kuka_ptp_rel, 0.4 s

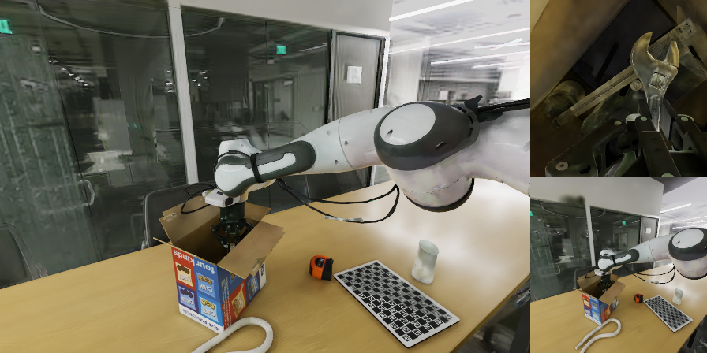R joints -3 74 43 -49 -39 112 -141, 747 256 152, -2 9 -100, -18 -98 -9, 16. Camera 62 431 608, 88 -38 -30, -40 -91 -3

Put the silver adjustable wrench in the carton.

PTP_REL {A1 -0.60, A2 -0.02, A3 -0.22, A4 -1.55, A5 -0.20, A6 1.53, A7 0.36}
GRIP(0.0)
